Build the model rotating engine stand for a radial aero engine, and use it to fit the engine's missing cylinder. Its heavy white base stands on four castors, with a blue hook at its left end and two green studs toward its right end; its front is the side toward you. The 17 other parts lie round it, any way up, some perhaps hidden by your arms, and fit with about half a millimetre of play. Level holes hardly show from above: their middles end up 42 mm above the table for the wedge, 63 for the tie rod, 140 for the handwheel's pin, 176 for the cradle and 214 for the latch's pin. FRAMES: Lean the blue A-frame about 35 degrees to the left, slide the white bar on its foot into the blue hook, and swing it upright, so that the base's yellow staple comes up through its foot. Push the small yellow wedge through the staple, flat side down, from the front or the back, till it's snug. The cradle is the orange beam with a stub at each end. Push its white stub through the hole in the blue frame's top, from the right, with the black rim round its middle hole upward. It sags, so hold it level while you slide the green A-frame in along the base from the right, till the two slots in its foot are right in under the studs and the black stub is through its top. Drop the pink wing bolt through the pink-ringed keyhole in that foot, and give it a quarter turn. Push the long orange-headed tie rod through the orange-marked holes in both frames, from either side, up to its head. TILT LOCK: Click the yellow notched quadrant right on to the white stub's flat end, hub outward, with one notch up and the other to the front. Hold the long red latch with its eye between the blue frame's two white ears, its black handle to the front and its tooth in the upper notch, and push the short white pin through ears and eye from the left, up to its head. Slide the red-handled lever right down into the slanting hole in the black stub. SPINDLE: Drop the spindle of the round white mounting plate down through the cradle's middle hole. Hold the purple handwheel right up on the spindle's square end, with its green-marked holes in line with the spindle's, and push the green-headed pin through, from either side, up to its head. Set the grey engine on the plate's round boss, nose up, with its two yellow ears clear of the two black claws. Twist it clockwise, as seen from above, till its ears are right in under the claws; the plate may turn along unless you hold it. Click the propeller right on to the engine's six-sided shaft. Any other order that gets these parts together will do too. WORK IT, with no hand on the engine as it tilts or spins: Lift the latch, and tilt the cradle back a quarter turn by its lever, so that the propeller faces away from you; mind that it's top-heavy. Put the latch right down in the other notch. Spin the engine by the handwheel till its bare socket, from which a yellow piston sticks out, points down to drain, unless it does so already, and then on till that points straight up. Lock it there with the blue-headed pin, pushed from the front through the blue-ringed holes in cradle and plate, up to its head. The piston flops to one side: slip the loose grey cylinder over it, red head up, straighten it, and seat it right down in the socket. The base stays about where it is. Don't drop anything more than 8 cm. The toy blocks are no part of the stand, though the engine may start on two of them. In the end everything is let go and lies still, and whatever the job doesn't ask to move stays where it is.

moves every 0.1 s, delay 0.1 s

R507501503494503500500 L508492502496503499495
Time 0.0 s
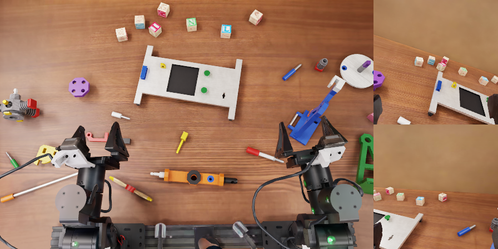C573 R566668307484498599599501516095 L450672304503505600594466499095

R514501506487507499500 L517485504492506498495
R530489511478514500500 L531463510490509497494
R543470515475519500500 L538443516491510495500
R554464522475523500500 L546438524490510496493
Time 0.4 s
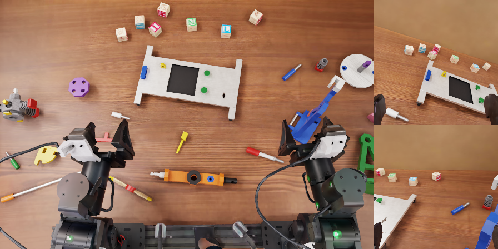C573 R575670311498531595600505501095 L462664308518521596593463490086

R557467526475523499500 L549441529490509496495
R552477524478520499500 L557451530490509498493
R548481522483517498500 L562458530491508499495
R537484515489513497500 L569468526491508501494
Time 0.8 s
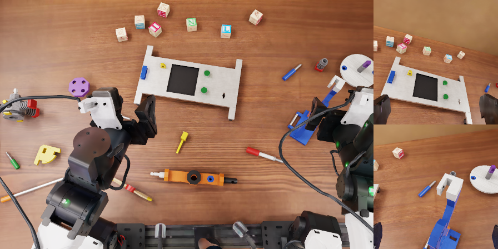C573 R589668318513558581598505481095 L481652317531534589591462483078

R528485511494509497500 L572476523492508502500
R518485506499506496500 L574485517493509504493
R512487503501503496500 L575489512494509505495
R508488501501502497500 L577497505495509506494
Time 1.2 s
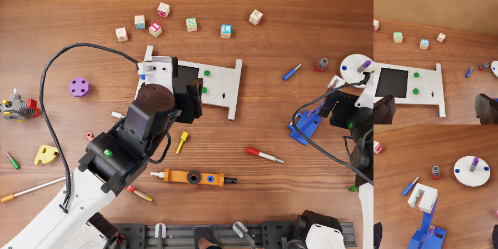C573 R594667321518563575597503474095 L507650323540548578591466475070

R507487501502502497500 L578503500496509507495
R506487501502502497500 L575510494497509508493
R506487501502502497500 L573514491498509509495
R505490501502501497500 L564514489499508508494
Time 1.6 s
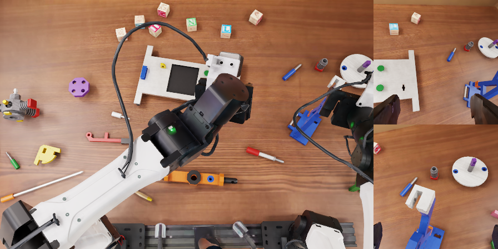C573 R595665321520562576596501473095 L537658320545560566589475463061

R504494500 L556514489500507507500
R502498499 L542510491501505506494
R501498500 L533507492502504505495
R500498500 L525503494502502503493
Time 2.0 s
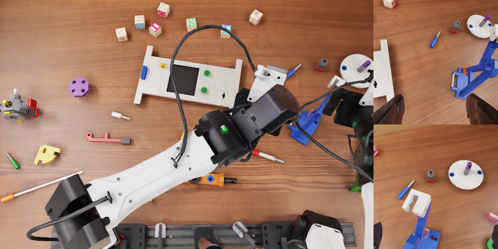C573 R596665321521562576596500473095 L550664316545565562588480457053

R500498500 L520501496502502502495
R500498500 L518501496502502502494
R500498500 L517502496502502502495
L518503496502502503493
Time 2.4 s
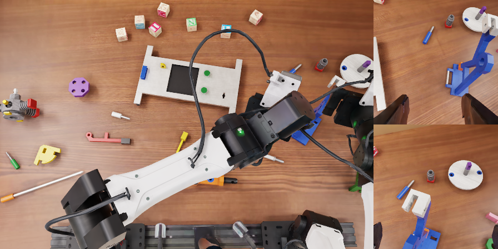C573 R596664321521562576596500473095 L555666315545566560587482455046

L518503495502502503495
L518503496503502503494
L517503496503502502495
L517504496503502503500
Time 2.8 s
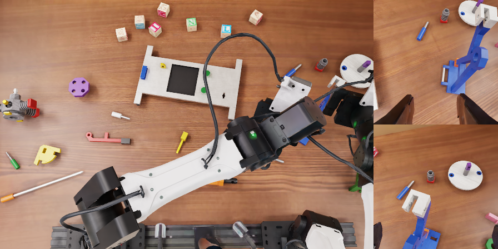C573 R596664321521562576596500473095 L559669313544568559587485453038

L517504495503503503500
L518504495503503503500
L517505495503503503500
L517505495503503503500
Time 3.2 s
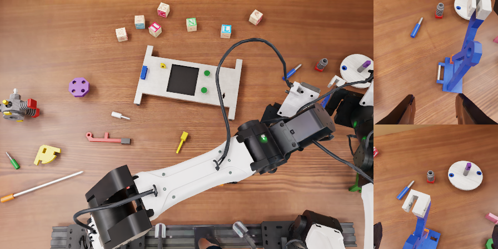C573 R596664321521561576596500473095 L564672311544569558586487450037

L517506495503503503500
L517506495503503503500
L517506495503503504500
L512503497503502503500
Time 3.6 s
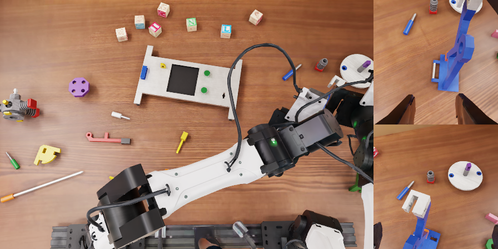C573 R596664321521561576596500473095 L568676309543570556585490448037

L509499499503501501500
L506496501503501501500
L505495501
L505496501
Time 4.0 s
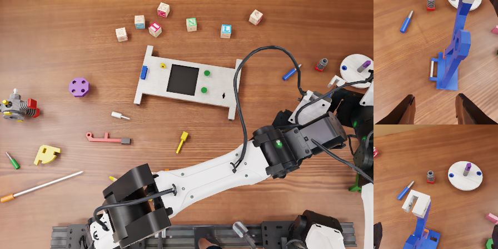C573 R596664321521561576596500473095 L568676309543570556584490447037

L505497501
L504498500
L503499500
hold
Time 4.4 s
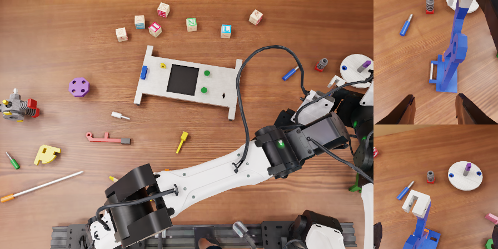C573 R596664321521561576596500473095 L570676309543569557584492447037

hold
hold
hold
R512500496500505501500 L503509499495500498500
R524500492500510501500 L505518499490500496500
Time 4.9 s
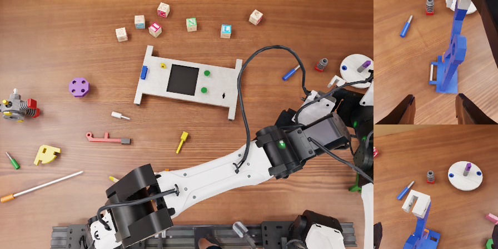C573 R597664321523561576596500471095 L570676309543569558584492446037

R543500482500517501500 L509522506492500500500
R555500474500522501500 L511522513497500503500
R560500465500525501500 L519516509503502504500
R558500461500526501500 L525511502507504503500
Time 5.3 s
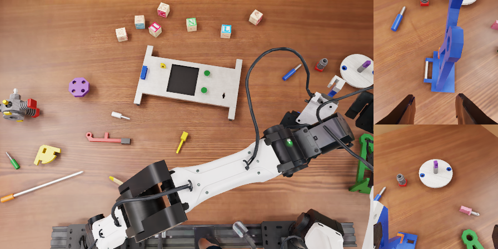C573 R616664313541561568586500448095 L575683310542573554583493445037

R548500463500523501500 L519508501507503503500
R539501466500519501500 L513508499505502502500
R526501475500514501500 L506505500503501501500
R517501482500510501500 L502501503
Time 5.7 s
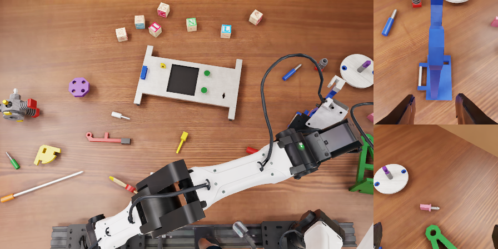C573 R631664301556561556571500429095 L579687309541571557582499442037

R508501491500505501500 L501498503
R504501495500503501500 L501498503
R501501498 L501498502
L501499502
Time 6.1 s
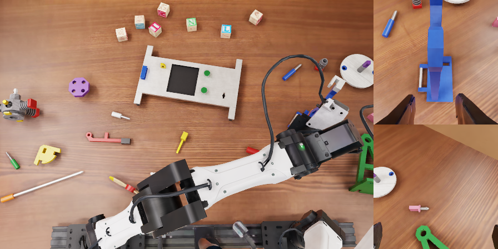C573 R633664299558561554568500427095 L580687310541571558582499442037

hold
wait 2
L502507507
L505512512
L505516513
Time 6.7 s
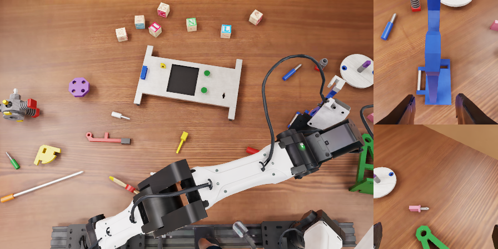C573 R633664298558561554568500427095 L582687311542569558582499442037

L503516513499500501494
L502512513499500501494
L502507512
L502506510
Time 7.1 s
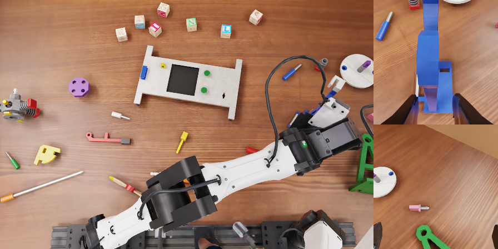C573 R633664298558562554568500426095 L583692313541570559582500442032

L501505508
L501506508
L501507508
L502508508
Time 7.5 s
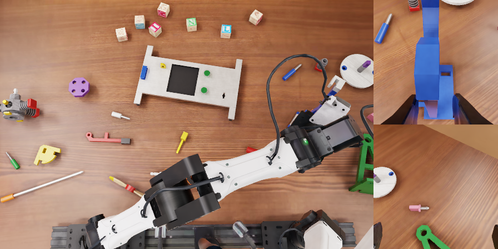C573 R633664298558562554568500426095 L584693315541570559582501442032

L501507507
L500505506
L499503505
L499502504
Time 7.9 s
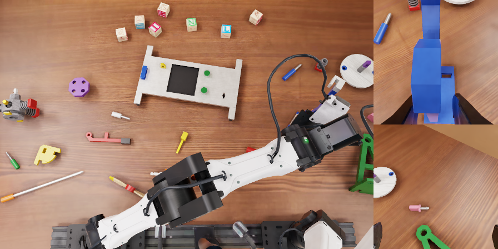C573 R633664298558562554568500426095 L585694316541570559582501442032

L499502504
L499502503
L499502503
L499502503
hold
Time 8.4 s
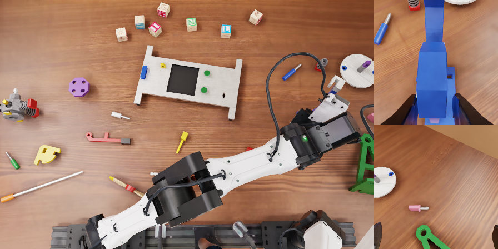C573 R633664298558562554568500426095 L584695317541570558582500442032

hold
hold
hold
hold
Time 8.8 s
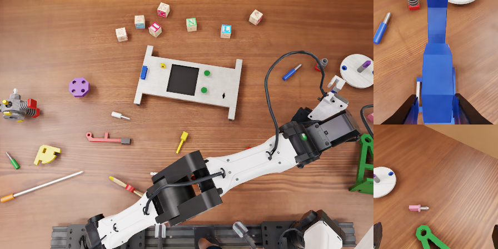C573 R633664298558562553568500426095 L584695317542571557581499442032

L500500500500500500468
L500500500500500500468
L500500500500500500488
L500500500500500500488
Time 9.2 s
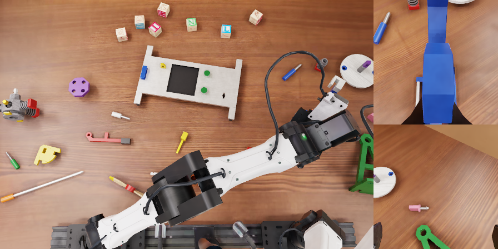C573 R633664298558562553568500426095 L584695317542571557581499442012

L500500500500500500488
L500489499
L499479499
L499473499
L502469501
L502474501502499498490
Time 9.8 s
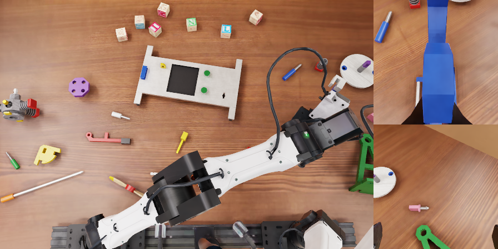C573 R633664298558562553568500426095 L584692316540573556581500442012

L502480501502499498490
L501487500
L500491500
L500492500
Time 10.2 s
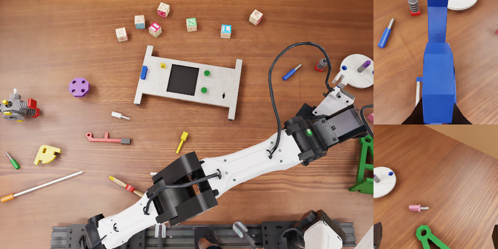C573 R633664298558562553568500426095 L584689317541572556581500442012

L500492500
L500491500
L500492500
L499493501
L499495501
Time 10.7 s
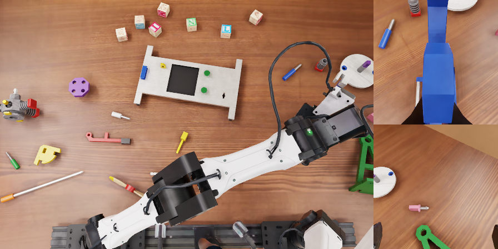C573 R633664298558562553568500426095 L584688317541572557581500442012

L499495501
L499496501
L500496500
L500496500
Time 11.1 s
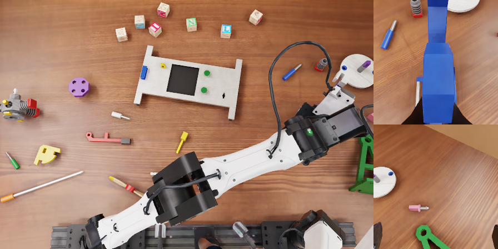C573 R633664298558562553568500426095 L584688317540571558582501442012

L500496500
L500496500
L500496500
L500497500
L500497500
L500497500
L500497500
L500497500
L494490508499499498490
L487483516498497497490
L472479532496494494490
L459475549494491491490
L445480557492489489490
L439490556491489489490
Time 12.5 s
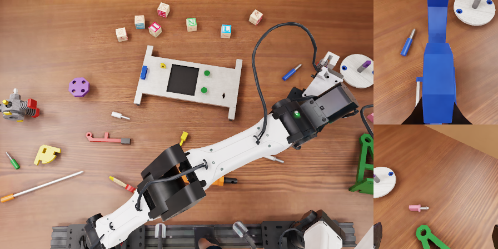C573 R633664298558562553568500426095 L572679332539570560587493451012

L437501546489491490490
L438506538489492490490
L437506531489493489490
L435503528490493488490
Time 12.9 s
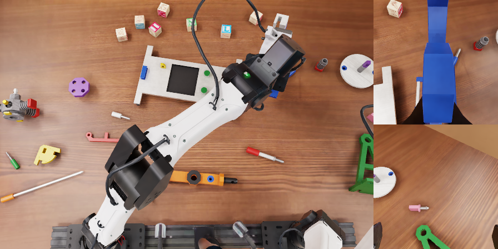C573 R633664298558562553568500426095 L549677350537570561592481466012

L432501524491493487490
L430501520492492486490
L429503513493493485490
L429505509493493485490
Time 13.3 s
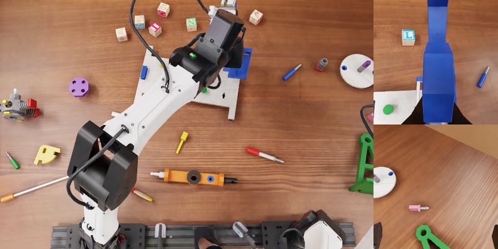C573 R633664298558562553568500426095 L522674360537567565593469480012

L429506502493493485490
L429507498493493485490
L430508491495494484490
L431508487496494483490
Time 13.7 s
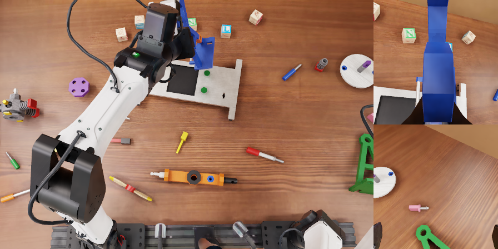C573 R633664298558562553568500426095 L493673363535563569590456494012

L434512480496494483490
L438514476497495483490
L453521475497497485490
L466527477497499487490
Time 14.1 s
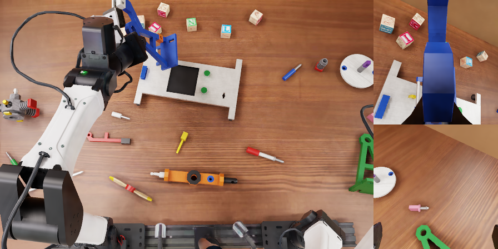C573 R633664298558562553568500426095 L467673359532557576583445506012

L488534482497503490490
L500539487496505492490
L507537490496506494490
L507538492495505495490
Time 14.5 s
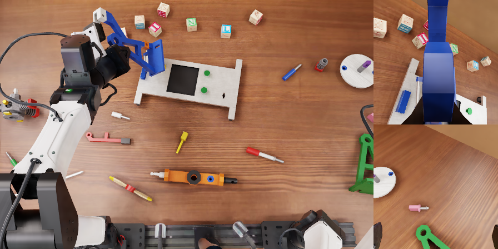C573 R633664298558562553568500426095 L462679356534552578580440504012

L506535492493504496490
L505532491492504496490
L505526492493504496490
L505524492494504496490
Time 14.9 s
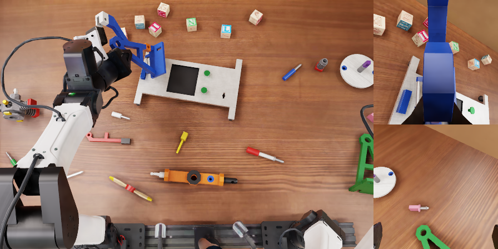C573 R633664298558562553568500426095 L463681356535552578580440504012

L505524492494503496490
L505524492494503496490
L504520494494503497490
L503511497497502498490
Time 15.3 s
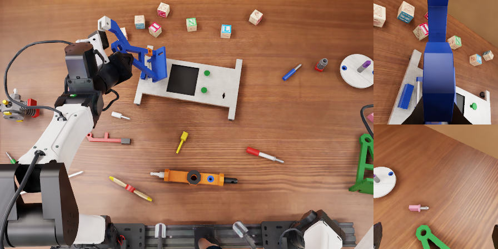C573 R633664298558562553568500426095 L463687355538555575579438505012

L502503499
hold
hold
hold
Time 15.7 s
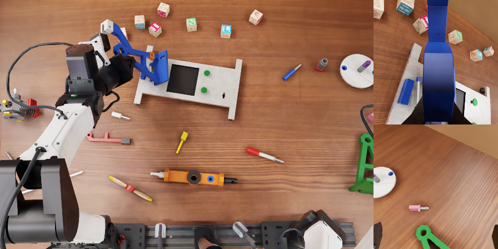C573 R633664298558562553568500426095 L464687354539555574578437505012

hold
L497501501
L495502503
L494502503
L494500503499500500490
L495497503
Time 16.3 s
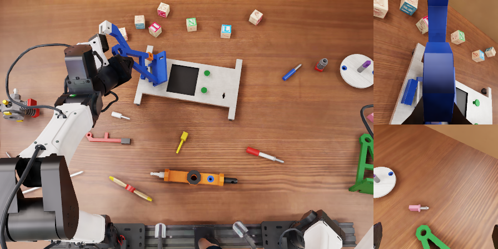C573 R633664298558562553568500426095 L462688355539555573577437506012

L494497504
L495497504
L496496505
L496497505
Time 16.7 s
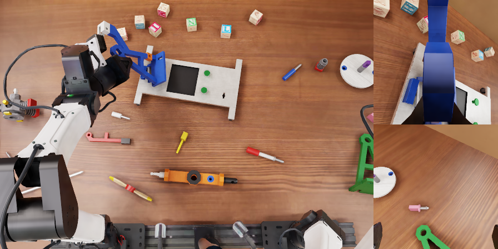C573 R633664298558562553568500426095 L462688354540555573576436506012

L496497504
L496497504
L497497504
L497497503
L497497503
L497497502
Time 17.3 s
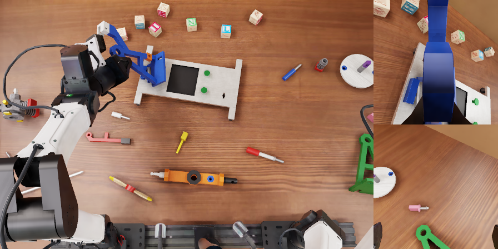C573 R633664298558562553568500426095 L461688354540555573576436506012

L497497502
L497498501
L497498501
L496498501
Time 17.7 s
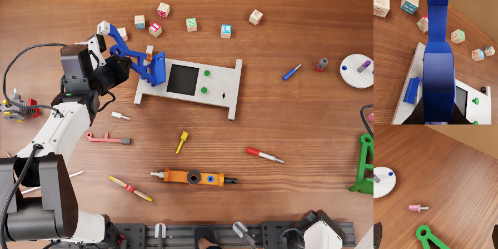C573 R633664298558562553568500426095 L461688354541556573577436506012

L496498500
L496498500
L496498499
L496498499
L497498499
L497498498
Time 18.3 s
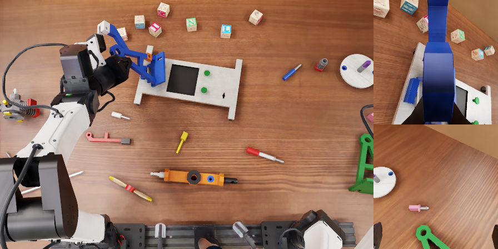C573 R633664298558562553568500426095 L461688354541555573577436505012

L497498498
L497498498
L497497498501500501490
L497498498501502501490
L498499499501503501490
L497499501500505501490
L497498503500506501490
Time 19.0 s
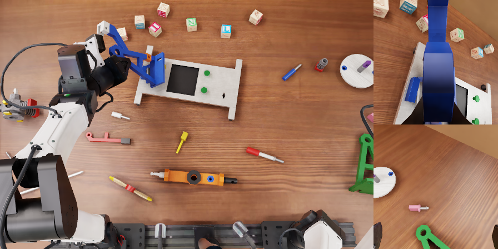C573 R633664298558562553568500426095 L461688353543556571577437503012

L497498505501506501490
L497499507502506500490
L497499509502507500490
L498499509502507500490
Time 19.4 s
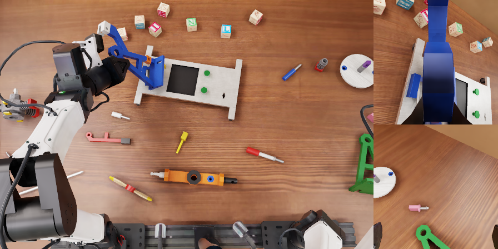C573 R633664298558562553568500426095 L460688353547556568577436499012

L498499509502507501490
L498498509502507501490
L498499510502507500490
L497499510502506500490
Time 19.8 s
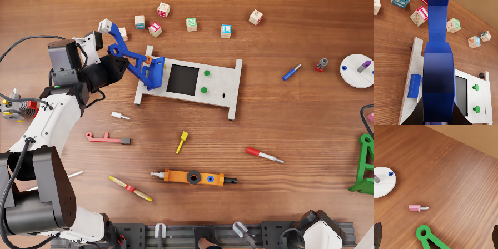C573 R633664298558562553568500426095 L460688354552556564577437493012

L497499511502506500490
L497499511502505500490
L497499511502505500490
L497499511503504501490
